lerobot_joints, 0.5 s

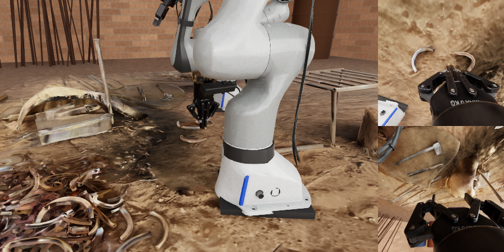R joints -3 -64 -6 -160 -2 127 -7, 354 -431 406, 50 1 -86, -2 100 0, 88. L joints -69 3 -5 -160 1 164 -15, 105 16 45, 1 -2 -100, 85 52 0, 9. Camera 98 936 383, 6 -94 -35, -100 -6 0
{"right_j1.pos": -2.9, "right_j2.pos": -63.6, "right_j3.pos": -6.0, "right_j4.pos": -160.3, "right_j5.pos": -1.9, "right_j6.pos": 126.7, "right_j7.pos": -6.6, "right_grip.pos": 100, "left_j1.pos": -68.9, "left_j2.pos": 3.1, "left_j3.pos": -4.8, "left_j4.pos": -160.1, "left_j5.pos": 0.7, "left_j6.pos": 164.2, "left_j7.pos": -15.2, "left_grip.pos": 10}

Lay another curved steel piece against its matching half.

{"right_j1.pos": -2.9, "right_j2.pos": -63.6, "right_j3.pos": -6.0, "right_j4.pos": -160.3, "right_j5.pos": -1.9, "right_j6.pos": 126.7, "right_j7.pos": -6.6, "right_grip.pos": 100, "left_j1.pos": -68.9, "left_j2.pos": 2.4, "left_j3.pos": -5.2, "left_j4.pos": -163.2, "left_j5.pos": 0.6, "left_j6.pos": 166.6, "left_j7.pos": -13.8, "left_grip.pos": 0}
